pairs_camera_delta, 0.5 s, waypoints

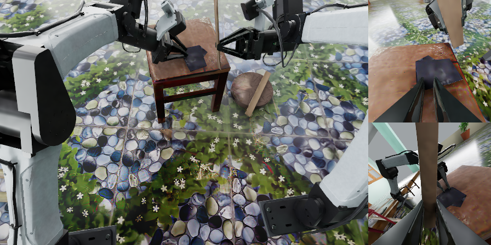R 99 -204 485, -100 8 1, -4 -56 83, 24. L -4 -211 544, 84 9 53, 15 91 -40, 20. Camera 677, 2 -40 -92

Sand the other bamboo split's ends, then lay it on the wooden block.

R: position x=+11 y=-5 z=-34 rotation rx=-60.4 ry=+5.9 rz=+2.8 grip=-24 | L: position x=-4 y=+12 z=+18 rotation rx=-2.8 ry=-2.9 rz=+0.1 grip=+1
